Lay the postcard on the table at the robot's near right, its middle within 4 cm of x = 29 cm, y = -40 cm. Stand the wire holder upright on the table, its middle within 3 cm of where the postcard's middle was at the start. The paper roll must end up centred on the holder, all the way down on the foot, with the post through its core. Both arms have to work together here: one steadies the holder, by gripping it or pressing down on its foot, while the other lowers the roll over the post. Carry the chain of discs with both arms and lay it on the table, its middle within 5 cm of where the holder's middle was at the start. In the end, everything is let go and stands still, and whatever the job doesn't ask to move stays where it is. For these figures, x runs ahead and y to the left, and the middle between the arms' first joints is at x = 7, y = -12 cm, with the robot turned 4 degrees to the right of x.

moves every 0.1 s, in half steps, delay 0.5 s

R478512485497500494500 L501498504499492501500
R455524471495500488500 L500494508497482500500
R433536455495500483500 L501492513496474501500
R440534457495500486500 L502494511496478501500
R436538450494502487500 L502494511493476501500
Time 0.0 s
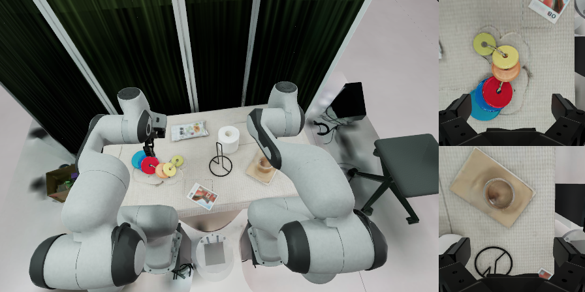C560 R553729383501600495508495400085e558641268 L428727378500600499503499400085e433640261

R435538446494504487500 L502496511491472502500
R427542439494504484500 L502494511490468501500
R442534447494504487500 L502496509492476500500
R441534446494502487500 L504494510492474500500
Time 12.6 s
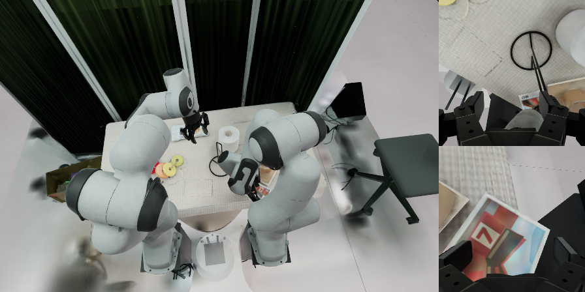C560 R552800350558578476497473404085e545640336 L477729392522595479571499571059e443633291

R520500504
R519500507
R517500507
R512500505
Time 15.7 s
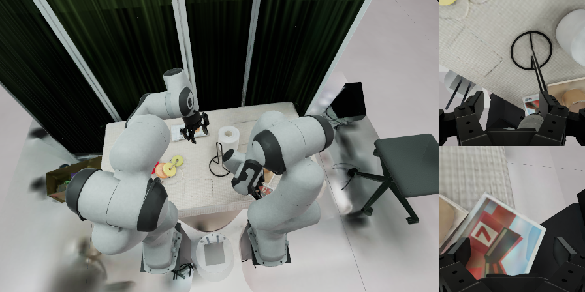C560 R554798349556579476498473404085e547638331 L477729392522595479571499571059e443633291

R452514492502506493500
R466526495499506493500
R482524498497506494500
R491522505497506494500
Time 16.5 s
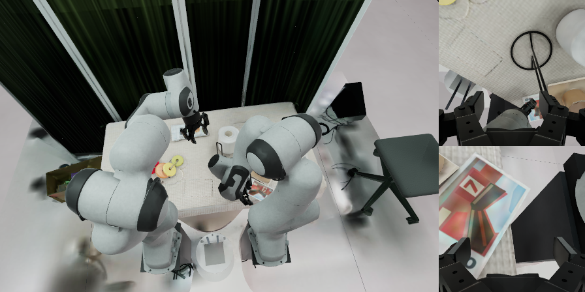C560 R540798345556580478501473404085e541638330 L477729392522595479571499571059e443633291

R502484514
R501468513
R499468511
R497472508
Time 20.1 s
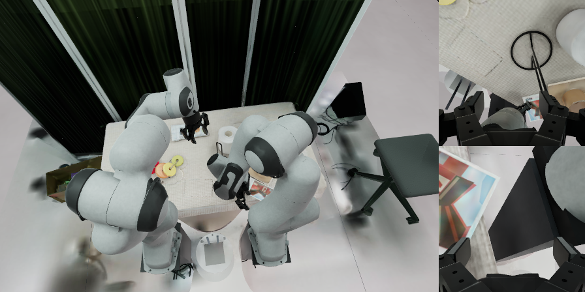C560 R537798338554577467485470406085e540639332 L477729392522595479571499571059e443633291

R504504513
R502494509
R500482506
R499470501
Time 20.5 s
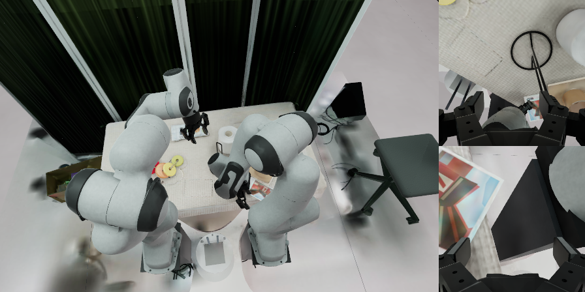C560 R538798339554577467485470406085e540639333 L477729392522595479571499571059e443633291

R499472501
R501478501
R504486499
R507492496
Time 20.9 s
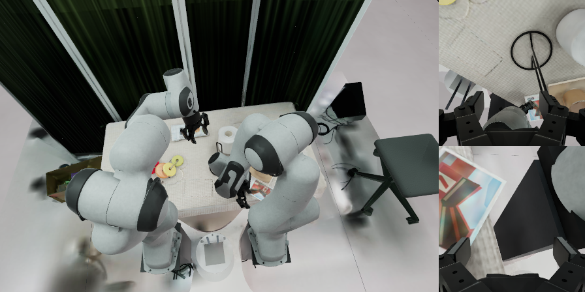C560 R538798340554577467485471406085e541639333 L477729392522595479571499571059e443633291

R507496493
R507496493
R503498495
hold
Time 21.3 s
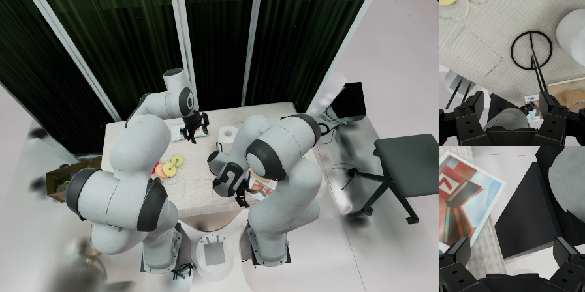C560 R537795341554578467484471406085e541638329 L477729392522595479571499571059e443633291

hold
R496502501
R496502501
R497504500
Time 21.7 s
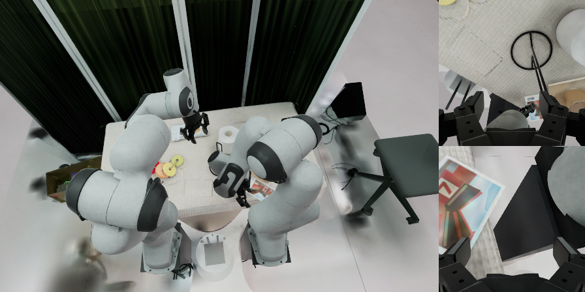C560 R538795340554578468484472405085e541637327 L477729392522595479571499571059e443633291

R497504500
hold
hold
hold
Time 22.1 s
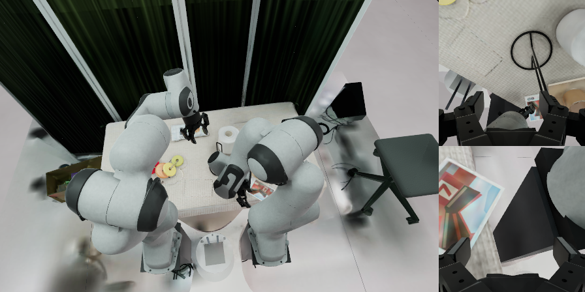C560 R538794340555578469485472405085e542637326 L477729392522595479571499571059e443633291

hold
R513484521500496506500 L507500502499498501500
R525468542498492510500 L517502501
R534456558498490513500 L523504501
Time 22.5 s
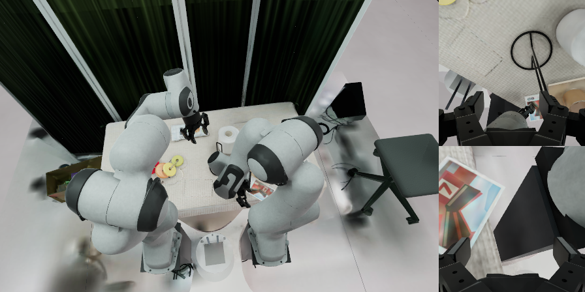C560 R538794340554578469485473405085e542637326 L477729392522595479571499571059e443633291

R543442569499490517500 L541508504497494500500
R551434572499488517500 L556512506497492500500
R552434566498488515500 L563514510499490501500
R552432566496488514500 L572522514499490501500
R549432566496486514500 L577526517499488501500
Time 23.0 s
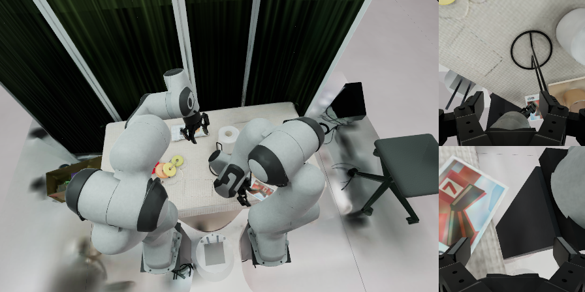C560 R538793342553579469488471405085e543636324 L478729391522595479571499570059e443633291

R543436563496486514500 L576530518500488500500
R537436569495486515500 L567536518499490499500
R533434575495486515500 L557540516499490499500
R529438574495488515500 L549540515499492499500
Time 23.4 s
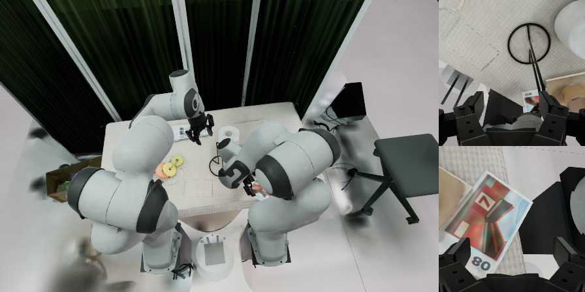C560 R543786353546584472497470405085e547634314 L484729390522595479570500572059e444634291

R529436577493488517500 L537544515499492499500
R527438575491486516500 L529548511499494499500
R526442571491486516500 L524548508
R521456554492492510500 L517542507
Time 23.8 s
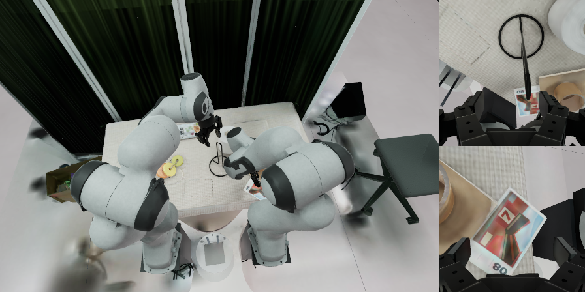C560 R548778363540588475507470405085e550633305 L493732390522595479568500574059e444633294

R519462545494494508500 L514540506
R518468538493494507500 L512536505
R517470533493494507500 L512534505
R518472532491496505500 L512532505
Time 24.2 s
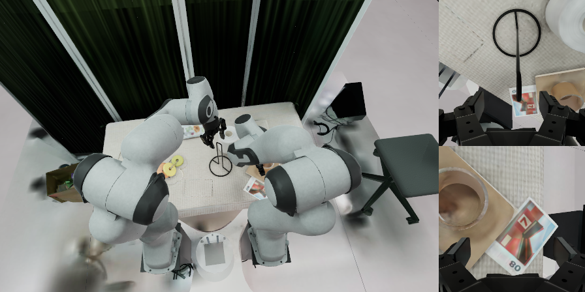C560 R551770374533592477518470406085e552632302 L497737390523595479567501575059e444633298

R518476526491496505500 L511528503
R519480524493498504500 L510526505
R517482522491498502500 L510526505
R516484521491498502500 L510524505
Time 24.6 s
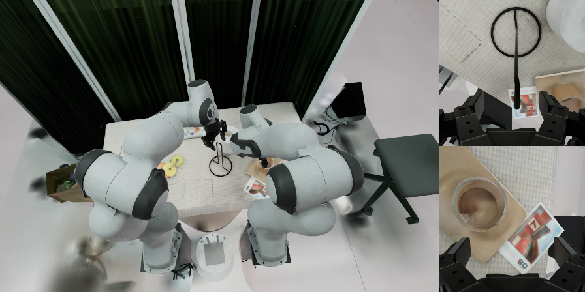C560 R552766381528593478524471407085e553632303 L498741390523595478567501575059e443633300

R516484521491498502500 L510526505
R515486519491500502500 L510524505
R515490514492502500500 L510520505
R515494511492502500500 L511518506
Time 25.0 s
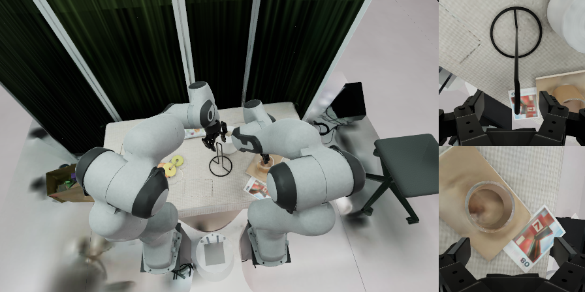C560 R552763384526594478528471408085e554632303 L498743390523595478567501575059e443633301

R514498506493502498500 L511516506
R515498505493502498500 L510516508
R515498505493502498500 L508516506
R515498505493502498500 L507514505
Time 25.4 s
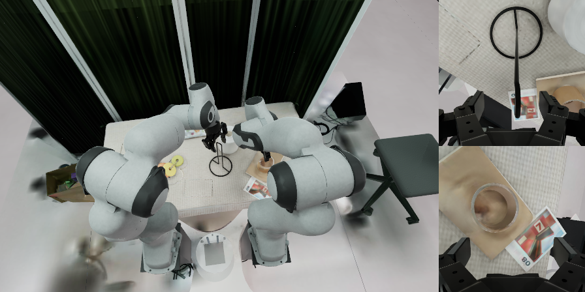C560 R553761387524595479530472409085e554632303 L499744390523595478567501575059e443633302

R512498505493502498500 L503510503
R508498506 L500506503
R504500504
hold
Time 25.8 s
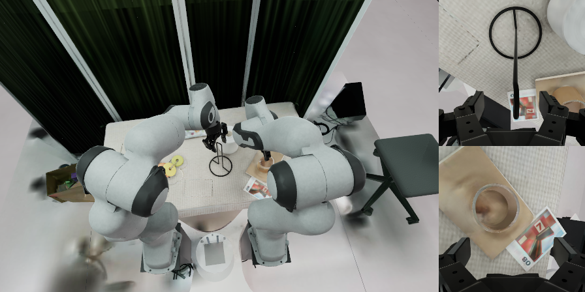C560 R553761387524595478530471409085e554632303 L499745390524595479566500575059e443633302

L496498501
L496498501
L496498501
L496498501
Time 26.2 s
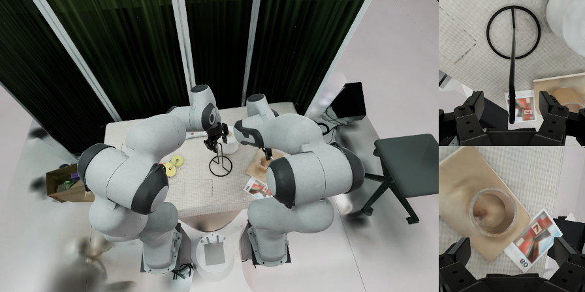C560 R555760387524594475529469410085e554632305 L500747390524595479565500576059e443634304

L496498501
L497498500
L497496500
hold
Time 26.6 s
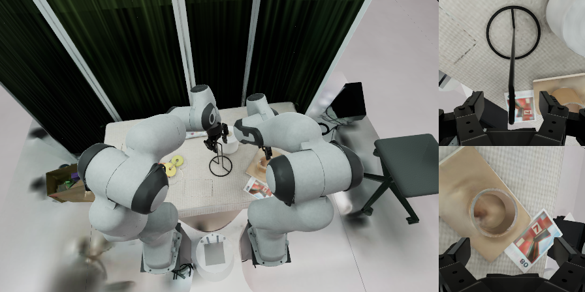C560 R555761388524594474529468410085e554632307 L500747390524595479565500576059e443634304

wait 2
R484492515499492511475 L497496500501504501460
R466488531499482523475 L497496500501508501460
R448484547495476534478 L497496500500508500460
R438482556495474539488 L500498500499510499460
R434486562492472542500 L501498499499510499464
R434490562489472542500 L503498497499510499473
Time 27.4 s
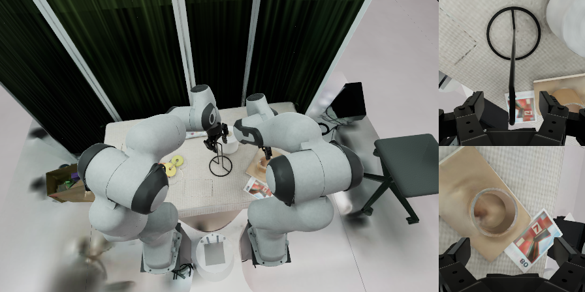C560 R554761388524594474530468410084e554632307 L500747390524595479565500576058e443634304

R436496563489472542500 L503496497497508497483
R434500565489472542500 L503494497497508497493
R436506566488472540500 L503484497497506497495
R436508566488472540500 L501474499497504497495
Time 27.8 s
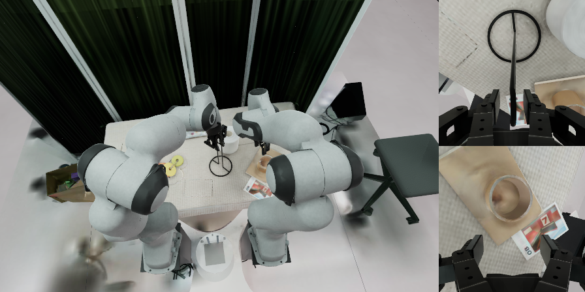C560 R548757393514596476545473415060e554633308 L499747391522595480566501575022e443634304

R435514569488472540500 L494460487499508499495
R435516569489472542500 L486452475499512499495
R440520568488472540500 L470454452500520497495
R443520565489474539500 L460460431500528497495
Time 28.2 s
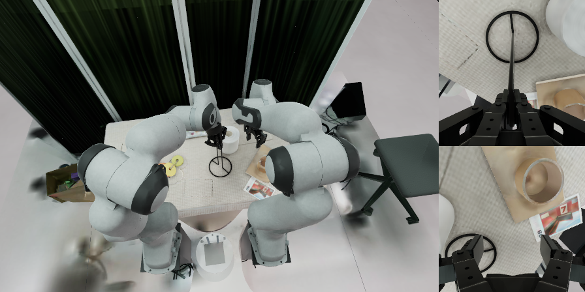C560 R539754401498597474562481424060e554633314 L499746390521595479568501573005e443634303

R456518556491480529500 L463472431502524496495
R460518555493482528500 L460484420502526496495
R460516552493482528500 L461490412503528495495
R462514550493482528500 L461492409503530495495
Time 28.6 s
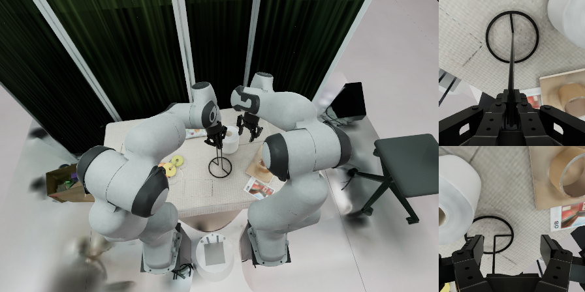C560 R530754408483593468575491435060e553635324 L498743388520595477572502570005e444634301

R472514541495488521500 L458492406503530495495
R486514532496494514500 L456492403503532495495
R493512522497498508500 L458492406502530493495
R496510514497500505500 L457494404503532492495
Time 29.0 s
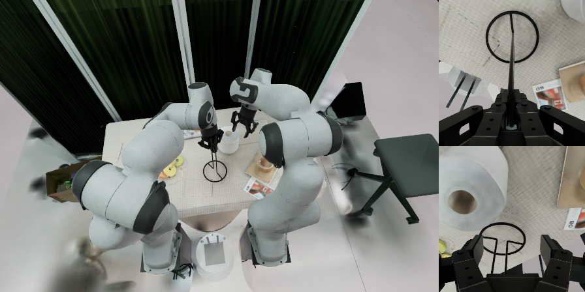C560 R523755414474589463583501445060e552638334 L492739380516595473581503559005e445634291

R498508513497502505500 L458496406503532492495
R497508511 L463498415503528492495
R498508510 L467504425505526493495
R500508508 L472510436505522493495
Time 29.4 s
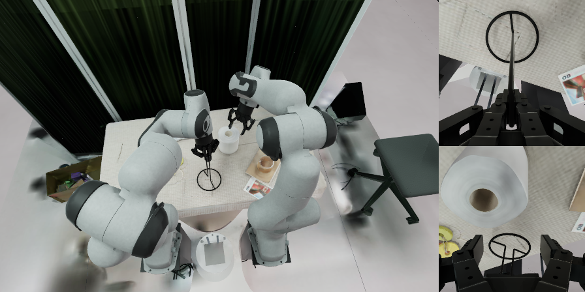C560 R519756418469586459587508450060e552641341 L485739368510595470589504545005e445635279

R498504504 L480512451505516493495
R499502501 L488520465502510493495
L496522477502506493495
L502526485502504493495
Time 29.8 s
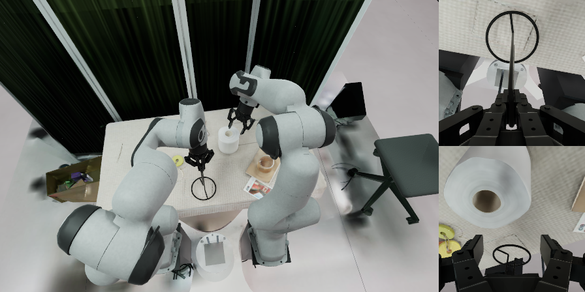C560 R519756419467585458586509450060e552642342 L479738357506595468595504531005e444639267

L506520492502504493495
L509520495503502492495
L511520498503502492495
L514524498503502492495
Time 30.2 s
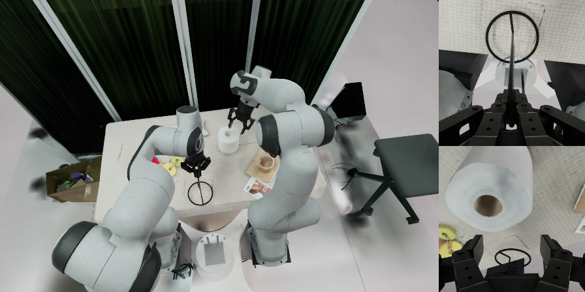C560 R519757420466584458586509450060e552643344 L475740350504595469597504523005e442642260

L514526498503502492495
L517526498502500493495
L519522497502500493495
L519516497500500492495
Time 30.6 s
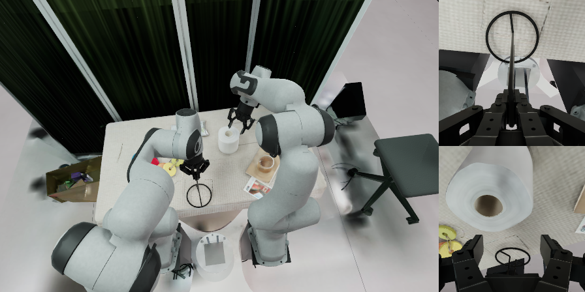C560 R519757420466584458586509450060e552643344 L474743349503595468597504522005e442642260

L520512498500500492495
L518510500500500492495
L518510500500500492495
L518508500503500492495
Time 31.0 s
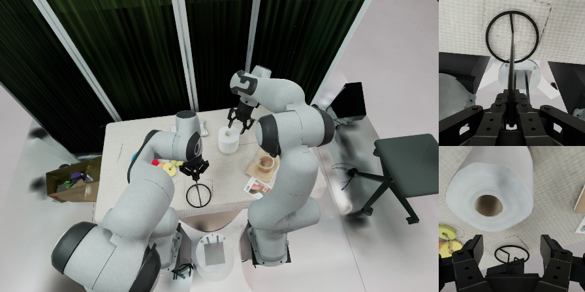C560 R519757420466584458586509450060e552643344 L473745349503595469597504522005e442642260

L514508498502500493495
L509506498
L504504499
hold
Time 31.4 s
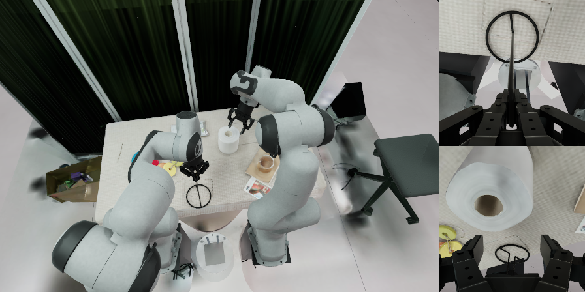C560 R519757420466584458586509450060e552643344 L474746349503595469597504522005e442641260

hold
hold
hold
hold
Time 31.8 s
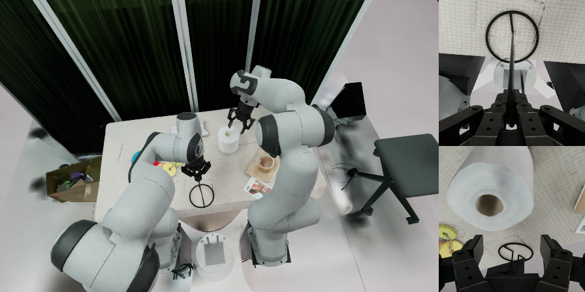C560 R519757420466584458586509450060e552643344 L476746349506595470598501522005e441641260

hold
hold
hold
hold
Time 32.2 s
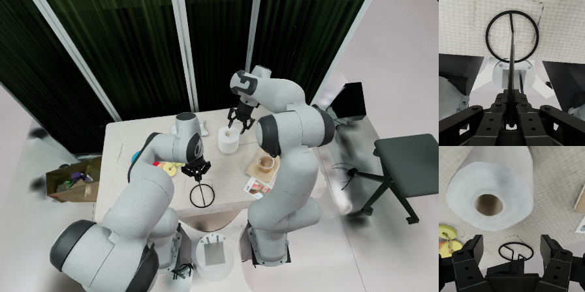C560 R519757420466584458586509450060e552643344 L476746349506595470598500522005e441641260

R501516501 L499502501500500500517
R503530503 L498502504500500500517
R504544504 L493498522500500500516
R502554509 L492490539500502500507
R502558511 L485484562499504499500
R501558513 L478480577499506496500
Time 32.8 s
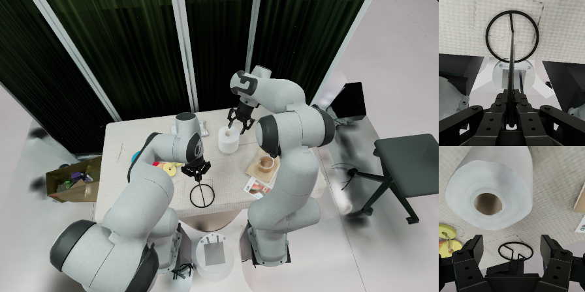C560 R519757420466584458586509450060e552643343 L476746349506595470598500522005e441641261

R499554514 L468486575499514490500
R498552515 L463494566501520483500
R496550514 L458504549503528476500
R495548515 L454510536506534473500
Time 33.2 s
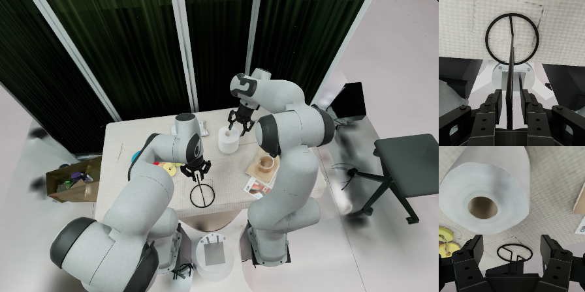C560 R519761419467584457586508449060e552643344 L476748351507595471598499522022e441640263

R495538512 L453516526507536469500
R494528514 L454520520507538469500
R494520514 L457520515507538466500
R495516515 L462520515508536464500
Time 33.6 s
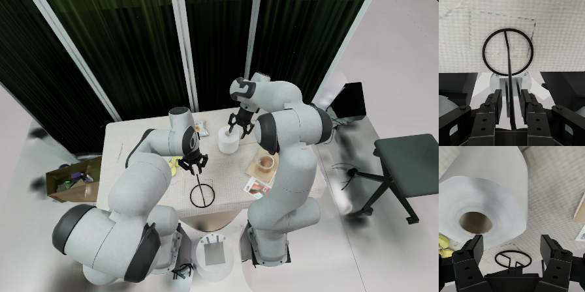C560 R520767419467584457586508449060e551645347 L473748359513595471598491515022e441637270

R495514515 L464520516508536464500
R495514515 L464520516509536462500
R495514512 L464520519509536462500
R497510508 L464520519508536461500
